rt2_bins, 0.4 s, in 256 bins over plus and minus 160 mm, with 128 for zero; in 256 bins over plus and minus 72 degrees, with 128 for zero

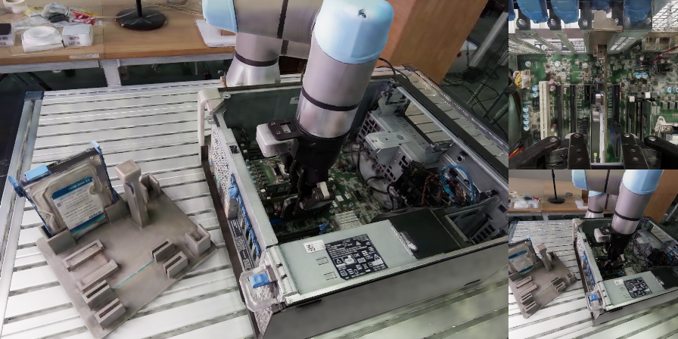R 456 -75 85, 0 0 -100, -100 0 0, 28. Camera 751 -300 512, -64 29 -71, 31 94 11

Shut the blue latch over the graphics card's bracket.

0 128 128 164 128 128 128 173
